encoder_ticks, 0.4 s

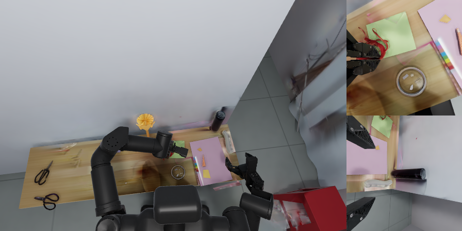R joints 25 -11 -32 -156 -3 72 42, 373 -332 218, 79 22 -57, 26 -97 -1, 108. L joints 83 161 60 -105 47 56 -32, 392 60 64, -1 -1 -100, -97 26 1, 7. Camera 52 -4 1353, 44 3 -90, 4 -100 -1
2331,1924,1680,273,2010,2870,2531,108,2997,3879,2730,857,2587,2690,1688,7

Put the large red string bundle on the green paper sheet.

2331,1924,1680,273,2010,2870,2531,108,2999,4025,2631,1040,2387,2401,1546,0
